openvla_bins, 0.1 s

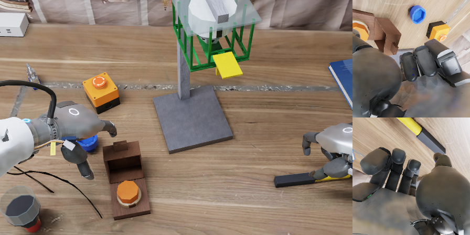R 303 101 917, -14 52 84, 4 85 -52, 40, tips -52 -134 240, -50 -185 240, -11 -127 172, 11 -127 167, 23 -134 139. L -175 79 878, -11 53 84, 32 -78 54, 91, tips -87 113 216, -89 226 215, -32 148 127, -13 150 125, 2 166 111. Camera 892, -2 -61 -80

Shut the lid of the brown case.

128 128 128 128 128 128 111 128 128 128 128 128 128 128 128 128 128 128 128 128 128 128 129 128 130 125 128 121 255 128 128 128 128 128 128 128 128 128 128 128 128 128 128 128
